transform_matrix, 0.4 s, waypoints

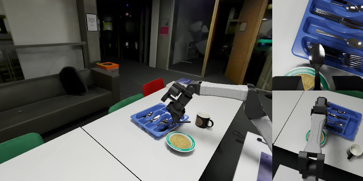R 495 88 134, 43 2 -90, 18 -98 6, 10. Camera 187 779 637, 62 -68 -39, -73 -68 2
matrix: 0.884 0.179 0.431 0.495 0.189 -0.982 0.019 0.088 0.427 0.065 -0.902 0.134; gripper: 0.010

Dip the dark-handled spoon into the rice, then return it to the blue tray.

matrix: 0.661 -0.087 0.745 0.635 -0.050 -0.996 -0.071 0.045 0.748 0.010 -0.663 0.081; gripper: 0.000
